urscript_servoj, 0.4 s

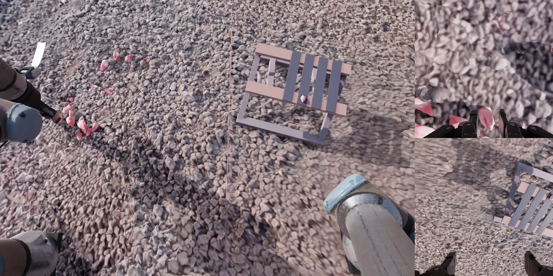R joints 44 -125 110 -94 -70 -42, 380 -539 418, 47 2 -88, -2 100 1, 88. L joints 72 -85 133 -138 -90 12, 420 477 40, 0 0 -100, 49 87 0, 30. Camera 66 -5 764, 34 -2 -94, -3 -100 1
servoj([0.7738, -2.1818, 1.9118, -1.6363, -1.2155, -0.7352]) # right
rq_move(0) # right
servoj([1.2525, -1.4782, 2.3256, -2.4096, -1.5656, 0.2094]) # left
rq_move(167) # left

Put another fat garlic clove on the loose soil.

servoj([1.2537, -1.4348, 2.3403, -2.4638, -1.5674, 0.2072]) # left
